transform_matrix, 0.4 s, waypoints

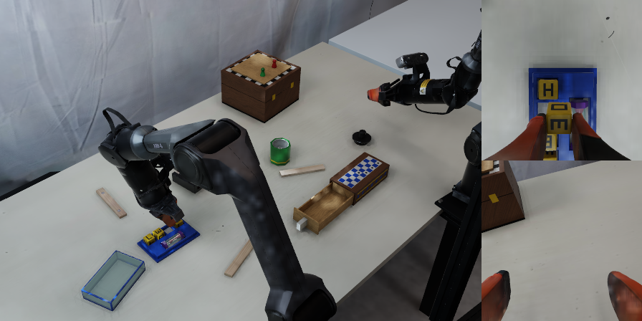R 322 -388 106, 89 -8 -45, -19 -96 -20, 71. L 394 253 58, -7 -29 -95, -100 3 7, 17. Camera -301 715 870, 56 -54 -63, -70 -72 0
right matrix: 0.418 -0.189 0.888 0.322 -0.260 -0.962 -0.082 -0.388 0.870 -0.197 -0.452 0.106; gripper: 0.071
left matrix: -0.010 -0.997 -0.074 0.394 -0.955 0.031 -0.294 0.253 0.296 0.068 -0.953 0.058; gripper: 0.017

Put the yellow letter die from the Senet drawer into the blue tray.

right matrix: 0.419 -0.188 0.889 0.322 -0.259 -0.962 -0.081 -0.388 0.870 -0.196 -0.452 0.106
left matrix: 0.003 -0.997 -0.082 0.399 -0.950 0.023 -0.312 0.256 0.312 0.079 -0.947 0.048; gripper: 0.002
